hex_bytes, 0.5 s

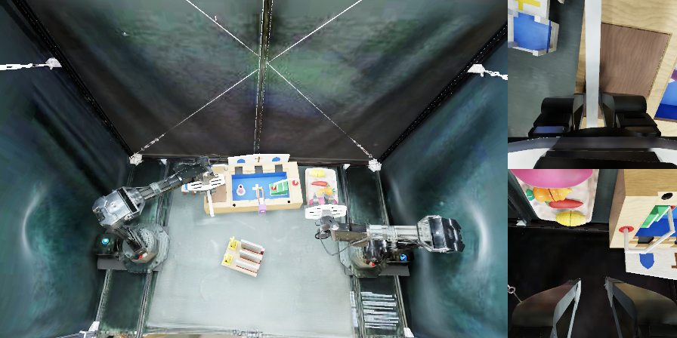R 288 1040 381, -3 60 80, -100 2 -5, 24. L -164 1145 421, 0 100 -1, 98 1 22, 12. Camera 1249, 2 90 43, 100 -3 0

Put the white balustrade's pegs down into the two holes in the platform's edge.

800800800800800800A168018034778037FA803FFF
